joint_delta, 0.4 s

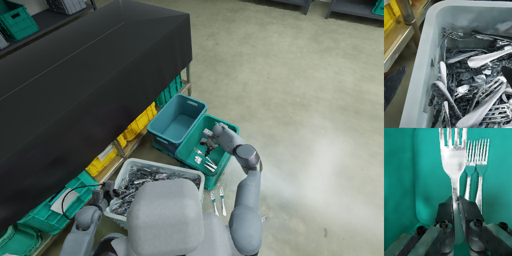R joints 13 69 -82 34 54 -31 -54, 630 -191 194, 1 27 -96, 83 -54 -14, 8. L joints 105 -45 -56 -125 -44 36 7, 413 337 361, 77 -20 -61, -26 -97 -1, 101. Camera -107 -56 1471, 62 -4 -79, -10 -99 -3

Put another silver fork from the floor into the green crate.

R448531506493503477600492
